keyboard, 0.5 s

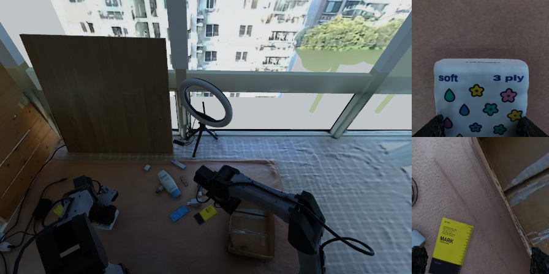R 100 782 373, 16 96 24, 77 3 -64, 77. L -372 845 318, 0 99 11, 99 1 -13, 47. Camera 902, 3 73 68, 100 -3 0

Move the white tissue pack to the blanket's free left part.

R> a54 f35 w1 k2 e8 j1 x1 L> d1 f26 s1 e1 x3
